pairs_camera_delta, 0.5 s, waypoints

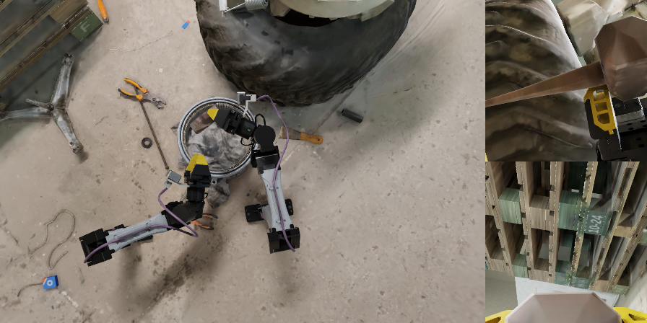R -91 -146 949, -91 -42 -6, -1 -11 99, 41. L -140 -11 1004, 9 -100 -4, 32 6 -95, 71. Camera 1361, -1 -8 -100

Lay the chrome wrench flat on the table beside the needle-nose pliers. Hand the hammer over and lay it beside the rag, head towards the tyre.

R: position x=+0 y=+0 z=+0 rotation rx=+0.6 ry=-0.1 rz=+0.4 grip=-41 | L: position x=+9 y=-28 z=-48 rotation rx=+7.0 ry=+18.3 rz=-11.7 grip=+1
